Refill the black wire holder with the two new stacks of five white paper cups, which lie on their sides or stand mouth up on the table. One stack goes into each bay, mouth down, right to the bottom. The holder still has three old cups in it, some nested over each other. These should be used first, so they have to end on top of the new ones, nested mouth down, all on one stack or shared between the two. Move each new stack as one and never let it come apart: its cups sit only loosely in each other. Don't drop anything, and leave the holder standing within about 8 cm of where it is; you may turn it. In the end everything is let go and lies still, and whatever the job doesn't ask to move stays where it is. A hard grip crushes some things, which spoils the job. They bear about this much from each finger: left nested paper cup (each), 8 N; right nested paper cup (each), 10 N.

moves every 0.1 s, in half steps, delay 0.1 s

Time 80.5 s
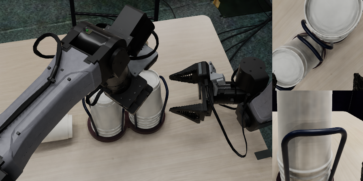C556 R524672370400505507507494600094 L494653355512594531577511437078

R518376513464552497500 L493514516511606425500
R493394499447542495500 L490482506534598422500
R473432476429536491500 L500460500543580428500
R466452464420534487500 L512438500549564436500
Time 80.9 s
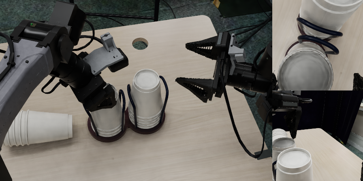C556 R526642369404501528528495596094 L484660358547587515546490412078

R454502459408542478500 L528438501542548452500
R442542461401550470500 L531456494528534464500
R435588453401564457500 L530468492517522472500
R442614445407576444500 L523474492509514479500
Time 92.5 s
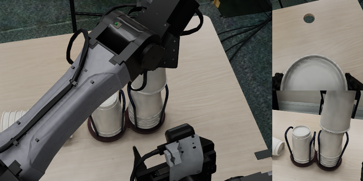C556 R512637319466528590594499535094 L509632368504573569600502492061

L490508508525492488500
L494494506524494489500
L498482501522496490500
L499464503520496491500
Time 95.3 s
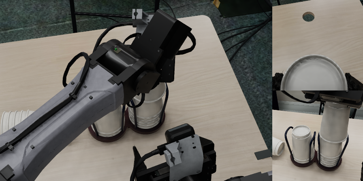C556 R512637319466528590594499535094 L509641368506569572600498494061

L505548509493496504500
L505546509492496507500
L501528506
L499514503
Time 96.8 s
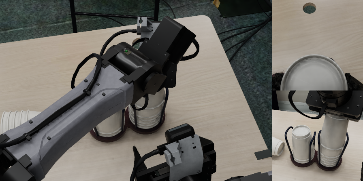C556 R512637319466528590594499535094 L510649369502573568600501495061

L498492501
L498492501
L498492501
L500492500
L499486498506498494500
L496482497510498492500
L495482496510498492500
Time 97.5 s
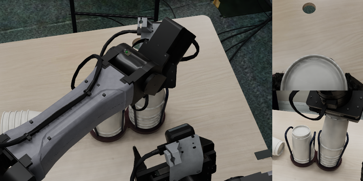C556 R512637319466528590594499535094 L510649369503573569600501495061

L497480499508498493500
L499476503508498493516
L499476503504498495516
L499478498498502501509
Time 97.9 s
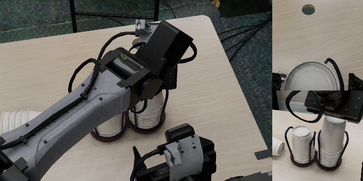C556 R512637319466528590594499535094 L510649369504571570600500495072

L501478493490508508500
L469450481485524510500
L437438469478540514500
L404488441464566522500
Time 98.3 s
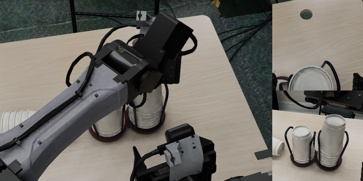C556 R512637319466528590594499535094 L509643369507572569599501489077

L392514416458588523500
L415536401460606515500
L446554395463620507500
L487574434476624493500
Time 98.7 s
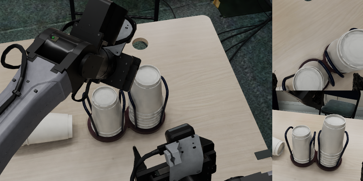C556 R512637319466528590594499535094 L489643362520582554590507456077

L509586470484626479500
L519578494498618467500
L523568508508608457500
L523546504513586457500
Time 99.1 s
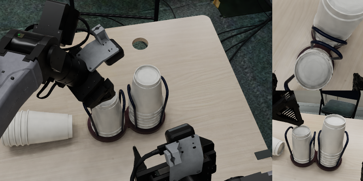C556 R512637319466528590594499535094 L484654360546584530555499417077

L522522499516568459500
L526502493513546465500
L527500487504530475500
L522504486497518481500
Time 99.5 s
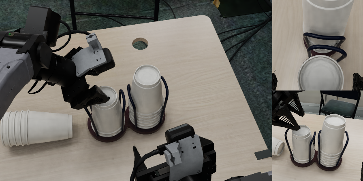C556 R512637319466528590594499535094 L484658362563574521529503404077

L517508486491512484500
L510508490490508490500
L508508493490504494500
L506508494490504494500
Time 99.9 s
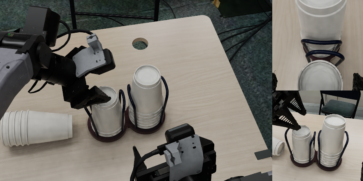C556 R512637319466528590594499535094 L485657362566572520524505403077

L506508494488502495500
L506508494488502495500
L506508494487502493500
L506508494487502493500
L506508494488502495500
L506506494490502494500
L506506494490502494500
L506506494490502494500
L506506494490502494500
L506506494490502494500
L505504493490502494500
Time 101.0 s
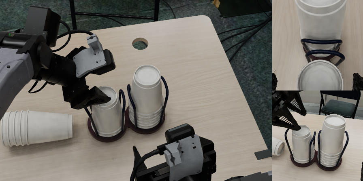C556 R512637319466528590594499535094 L485658362566573520524505403077

L505500493490502494500
L504496491493502495500
L502496492494500494500
L502498492494500497500
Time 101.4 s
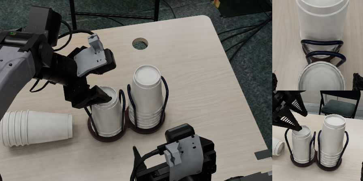C556 R512637319466528590594499535094 L485658362567572519523504403077

L501498490494500497500
L504530482488498495500
L505560477485498494500
L505574472484498493500
L505566484489498492500
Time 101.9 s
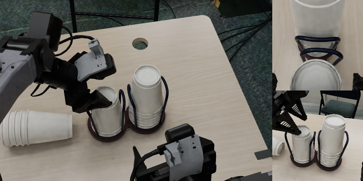C556 R512637319466528590594499535094 L485664360567573515523499403077

L506534499496498493500
L506518503499498494500
L504510500497496495500
L504508495494496494500
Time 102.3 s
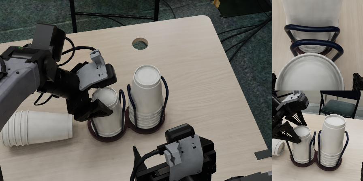C556 R512637319466528590594499535094 L485669359567572515523498403077

L502502499498498497489
L498496505504500500489
L498496505504500500494
L500496504
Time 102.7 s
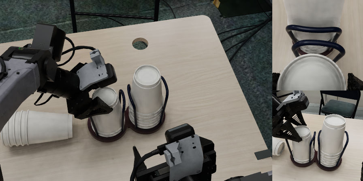C556 R512637319466528590594499535094 L485669360567572515523499403067

L500496504
L500498504
L499498503
L499498503
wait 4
L498498501500500500494
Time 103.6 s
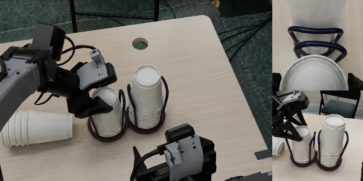C556 R512637319466528590594499535094 L486669360568572516523500403067

L499498498500500500494
L499498498
hold
hold
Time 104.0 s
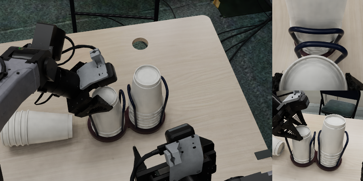C556 R512637319466528590594499535094 L486669361568572516523500403062

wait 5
L497464486496500497500
L497428474493500495500
L495394471492500493500
L495368471493500495500
L498380471488502495500
L501404472482502496500
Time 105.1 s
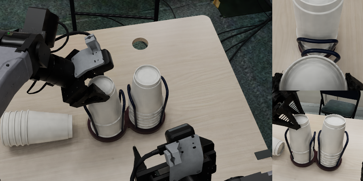C556 R512637319466528590594499535094 L484655361568572517524500403062

L498414476481494499500
L495420487481484503500
L502402483486462503500
L509382479490444503500
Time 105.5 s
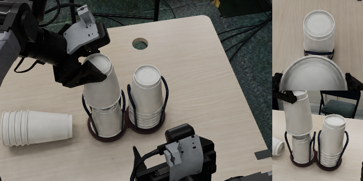C556 R512637319466528590594499535094 L484637361568571521528502404062

L526382493495416496500
L539368513506398490500
L548390528508382486500
L548416546509372484500
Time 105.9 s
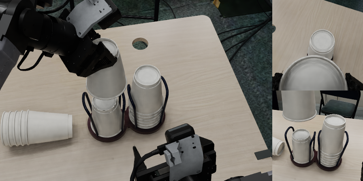C556 R512637319466528590594499535094 L490621358557572540557500418062

L551474554501370490500
L548512558498368497500
L542536564502382499500
L528552555501394502500
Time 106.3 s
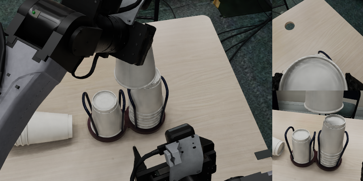C556 R512637319466528590594499535094 L504616361532572562590498456062

L501540536505422504500
L488514527510444501500
L476496515510464501500
L482490512510476501500
